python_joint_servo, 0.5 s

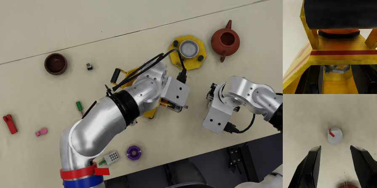R joints -53 -78 55 -14 -13 -13 77, 235 -196 57, 0 0 -100, 63 78 0, 40. L joints -111 18 -97 21 -28 32 -71, 294 -22 100, 0 0 -100, -83 55 0, 33. Camera 139 34 833, 21 -5 -98, -22 -97 0
right.servo_j([-0.928, -1.359, 0.961, -0.242, -0.228, -0.234, 1.347])
right.gripper.move(0.040)
left.servo_j([-1.939, 0.323, -1.694, 0.365, -0.490, 0.559, -1.248])
left.gripper.move(0.033)

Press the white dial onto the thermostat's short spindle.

right.servo_j([-0.883, -1.300, 1.001, -0.178, -0.308, -0.241, 1.275])
left.gripper.move(0.000)
